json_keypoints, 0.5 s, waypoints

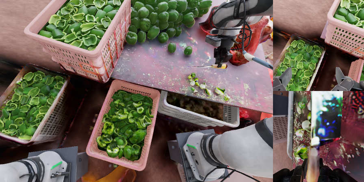R 445 -606 116, -54 -9 -84, 84 -12 -53, 28. L 346 442 399, 48 1 -88, 1 -100 -1, 89. Camera 87 -8 702, 36 -10 -93, -12 -99 6
{"right": {"points": [509.6, -595.2, 216.8, 425.1, -602.8, 128.8, 465.2, -608.6, 103.6]}, "left": {"points": [288.4, 440.7, 504.6, 346.6, 387.4, 399.0, 345.5, 496.6, 399.8]}}

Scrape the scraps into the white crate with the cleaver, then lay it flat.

{"right": {"points": [481.8, -590.1, 180.5, 409.0, -605.2, 85.7, 425.9, -606.9, 75.1]}}
